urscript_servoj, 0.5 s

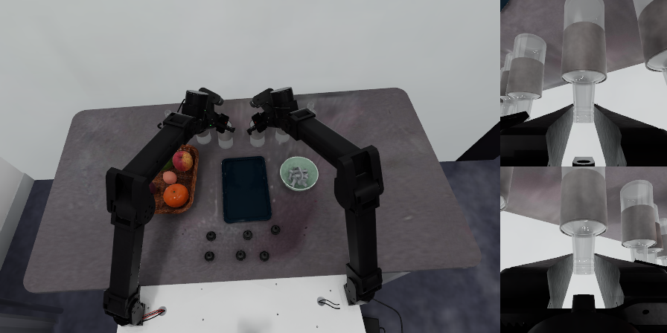R joints 18 123 101 -17 -10 -11, 559 -86 152, 64 44 -64, -56 83 0, 22. L joints -21 133 118 -25 11 10, 569 29 149, 60 -47 -65, 62 79 0, 22. Camera -93 -15 920, 51 -3 -86, -9 -100 -1
servoj([0.3155, 2.1450, 1.7687, -0.3000, -0.1713, -0.2000]) # right
rq_move(192) # right
servoj([-0.3743, 2.3170, 2.0513, -0.4364, 0.1892, 0.1696]) # left
rq_move(191) # left

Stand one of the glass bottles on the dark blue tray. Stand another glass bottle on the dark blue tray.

servoj([0.3664, 1.9007, 1.4790, -0.2340, -0.1811, -0.2032]) # right
rq_move(255) # right
servoj([-0.4269, 2.0458, 1.6983, -0.3222, 0.2048, 0.1762]) # left
rq_move(255) # left
